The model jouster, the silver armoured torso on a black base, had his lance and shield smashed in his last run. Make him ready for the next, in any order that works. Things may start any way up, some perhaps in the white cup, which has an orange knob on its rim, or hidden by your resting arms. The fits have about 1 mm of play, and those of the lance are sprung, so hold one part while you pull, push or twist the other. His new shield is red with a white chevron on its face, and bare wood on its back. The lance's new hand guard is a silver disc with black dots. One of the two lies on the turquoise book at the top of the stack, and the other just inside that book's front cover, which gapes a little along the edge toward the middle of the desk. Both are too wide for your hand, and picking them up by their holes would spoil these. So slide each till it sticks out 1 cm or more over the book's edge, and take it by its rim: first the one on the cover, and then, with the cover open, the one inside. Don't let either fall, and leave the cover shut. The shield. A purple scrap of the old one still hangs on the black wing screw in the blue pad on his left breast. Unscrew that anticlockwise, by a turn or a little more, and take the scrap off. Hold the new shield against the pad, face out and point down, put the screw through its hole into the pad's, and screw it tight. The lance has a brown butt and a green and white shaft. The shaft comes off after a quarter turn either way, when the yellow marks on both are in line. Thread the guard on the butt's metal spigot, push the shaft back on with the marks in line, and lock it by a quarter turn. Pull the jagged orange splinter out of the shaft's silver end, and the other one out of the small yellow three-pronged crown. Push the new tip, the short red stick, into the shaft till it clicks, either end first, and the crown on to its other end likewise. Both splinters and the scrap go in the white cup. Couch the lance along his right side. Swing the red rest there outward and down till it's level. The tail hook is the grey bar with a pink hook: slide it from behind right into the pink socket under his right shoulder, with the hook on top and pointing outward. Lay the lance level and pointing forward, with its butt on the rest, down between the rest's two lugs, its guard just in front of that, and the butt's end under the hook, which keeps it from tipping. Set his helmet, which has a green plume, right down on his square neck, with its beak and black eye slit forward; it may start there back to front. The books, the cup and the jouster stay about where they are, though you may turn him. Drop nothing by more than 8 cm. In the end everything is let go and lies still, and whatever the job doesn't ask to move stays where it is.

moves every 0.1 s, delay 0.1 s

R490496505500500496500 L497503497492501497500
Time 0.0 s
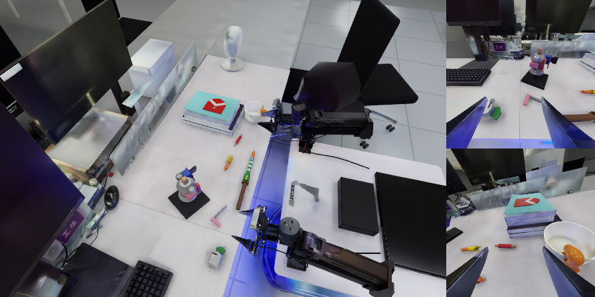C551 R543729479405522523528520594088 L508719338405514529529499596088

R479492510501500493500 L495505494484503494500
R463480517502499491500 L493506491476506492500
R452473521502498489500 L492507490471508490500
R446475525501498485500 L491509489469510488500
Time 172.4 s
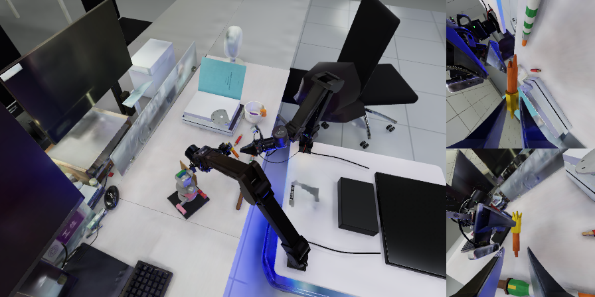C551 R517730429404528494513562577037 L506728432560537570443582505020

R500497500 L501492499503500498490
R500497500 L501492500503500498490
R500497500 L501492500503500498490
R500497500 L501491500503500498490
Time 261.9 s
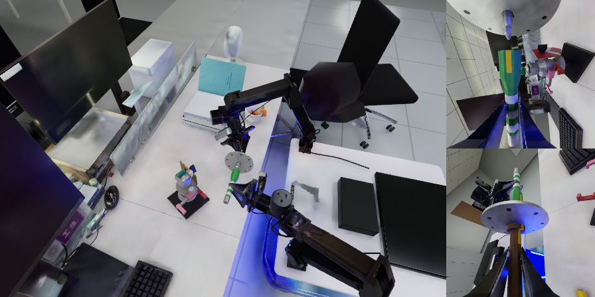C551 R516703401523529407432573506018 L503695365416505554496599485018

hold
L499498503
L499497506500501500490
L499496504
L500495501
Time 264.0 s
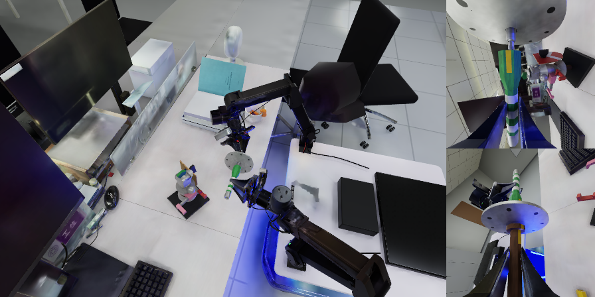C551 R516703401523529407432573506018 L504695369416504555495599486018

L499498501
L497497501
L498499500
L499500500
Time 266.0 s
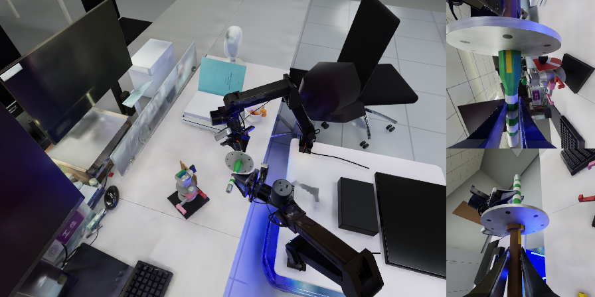C551 R516703400523528407432573505018 L506696375417505556496599485018

hold
R500498497499500501490 L503502505499503499490
R499495495497499501490 L506504510499506499490
R499493494496499502490 L509506513498508499490
R499491493495499503490 L512507517498511498490
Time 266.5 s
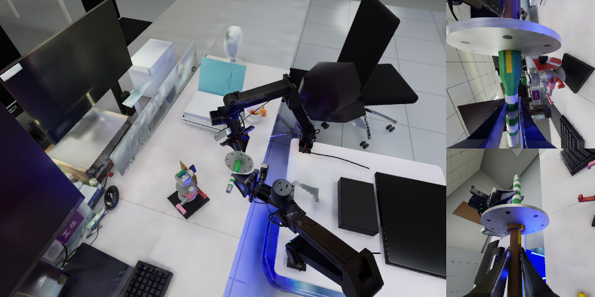C551 R516703400523528407432573505018 L506696375417505555496599485018

R500489492494499504490 L515509520497514498490
R500488491492498504490 L518510523497516497490
R500486491492498504490 L519510524497517497490
R501485490492498504490 L520510525497518497490
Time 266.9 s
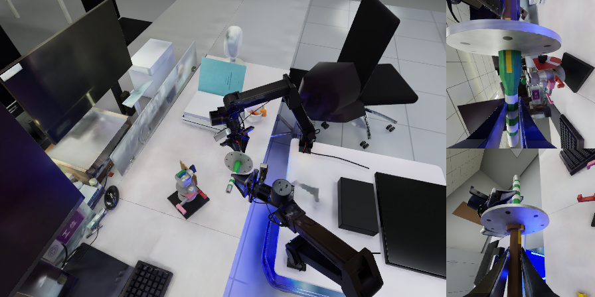C551 R516703400523528407432573505018 L506697375416505555496599484018

R500486491492498504490 L520510525497518497490
R500486491492498504490 L519510525497518497490
R500486491492498504490 L519510525497518497490
R500486491492498504490 L519509524498517498490
R500487492495499511490 L518508523496515491490
R500488492497500518490 L517507522495513484490
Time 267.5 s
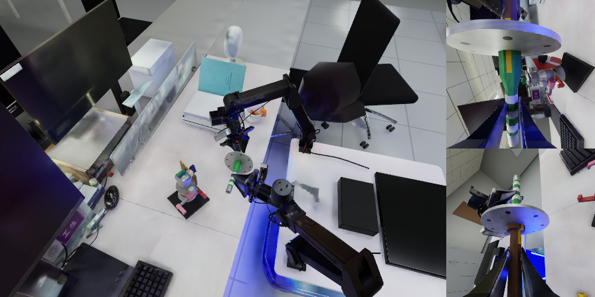C551 R516703400523528407432573505018 L506696375416506554497599484018

R499489492500502526490 L516507521494511477490
R498491491503503530490 L515508519494509472490
R497493490505504532490 L513510516493506469490
R497494490505504533490 L513509514494504468490
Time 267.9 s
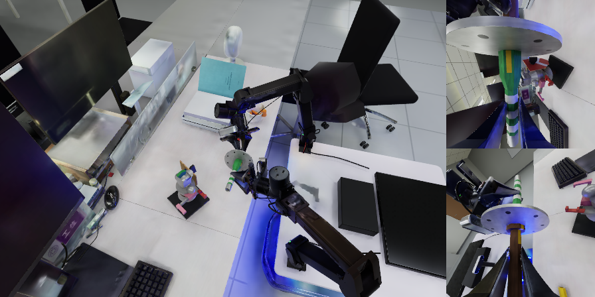C551 R515702401509538408416552513018 L505695376419530551521595477018

R498496491506504531490 L510508509494501469490
R499497492506504529490 L508507505494499470490
R499499495507504524490 L506506501494497475490
R499501497507504520490 L504504496494495479490
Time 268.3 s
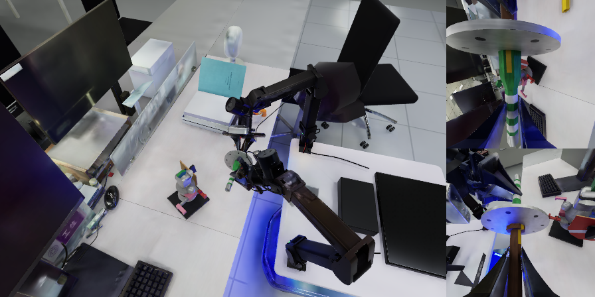C551 R515703402488548413405520525018 L505697376432562540553579469018

R498499497504502513490 L503502497497497488490
R497498497501501508490 L502500499500498495490
R497497497500500505514
R496496498500501504514 L500498500
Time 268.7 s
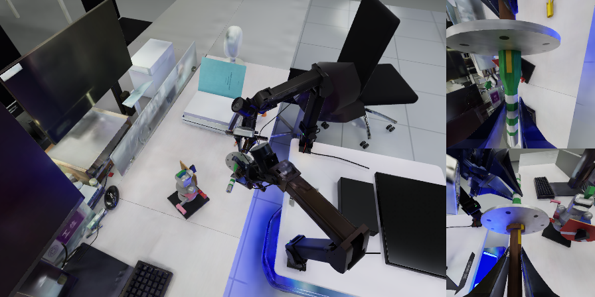C551 R516704401481550416404508527018 L506698375440572535564569467018

R496496498500501504512 L499497500
R494499501501503503500 L499496500
R494500502501503503500 L499496500
R494500502502503502500 L499496500
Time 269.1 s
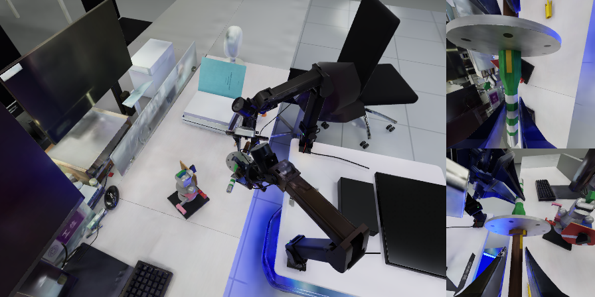C551 R516703400482549415403507524030 L506699376441573535565568467018

R494501502502503502500 L499496500
R494501502502503502500 L499496500
R494502502502503502500 L499496500
R494502502502503502500 L499496500
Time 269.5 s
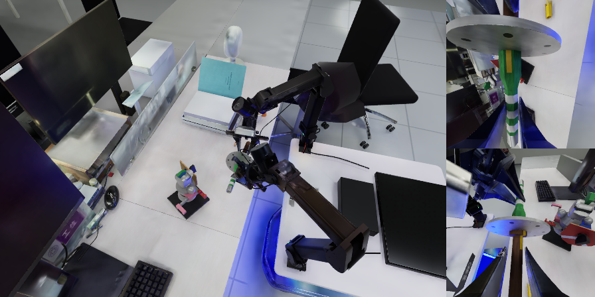C551 R516703400482548414403506524030 L506699376441573535565568467018

R494502502502503501500 L499496500
R494502502502503501500 L500497500
R494502502502503502500 L500498500
R494503502502503501500
R494503502502503501500
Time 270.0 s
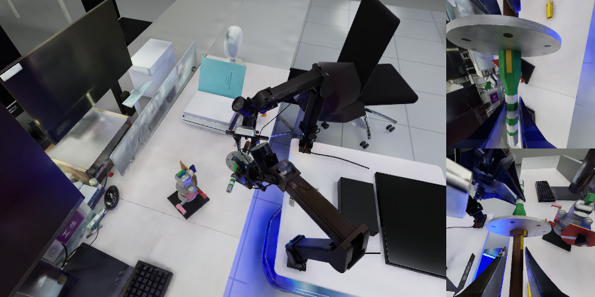C551 R516702400482548414403506524030 L506698376441573535565569467018

R495503502502503501500
R494503502502503501500
R494503503502503501500
R494503503502503501500
R494503502502503501500
R494503502502503502500
R494503502502504502500
R494503502502504502500
R494503503503504501500
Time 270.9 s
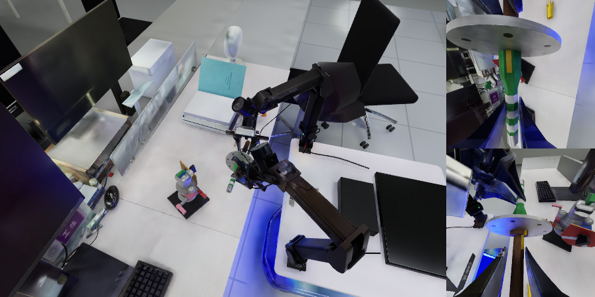C551 R516702400482548414403506524030 L506698376441572535565569468018

R493502503503503502500
R493502503503504502500
R493503503502504502500
R493504503502504501500
